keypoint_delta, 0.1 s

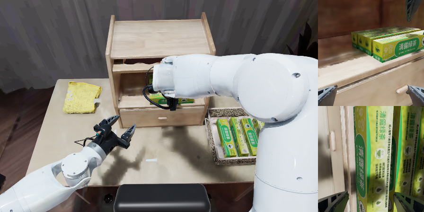R 59 662 529, 7 90 42, -4 -42 91, 45. L -123 704 427, 51 21 84, 86 0 -52, 70. Camera 910, 0 81 58, 100 0 0

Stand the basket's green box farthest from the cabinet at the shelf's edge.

R505477478500502496501498504 L505500500499500502498500501
